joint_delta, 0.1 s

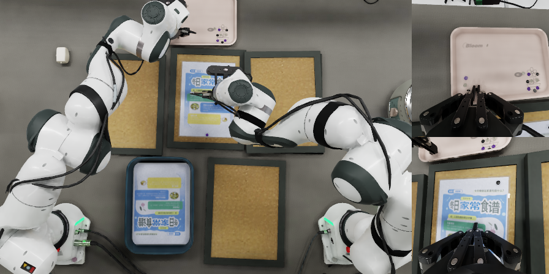R joints 27 40 15 -109 -27 161 64, 486 -40 27, 18 19 -97, 1 -98 -19, 1. L joints -33 65 7 -58 -7 137 -25, 729 111 24, 22 -10 -97, -5 -99 10, 9. Camera 209 -1 1267, 9 0 -100, 0 -100 0

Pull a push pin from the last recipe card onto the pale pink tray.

R502507498502499501501499 L505497495506495493504491
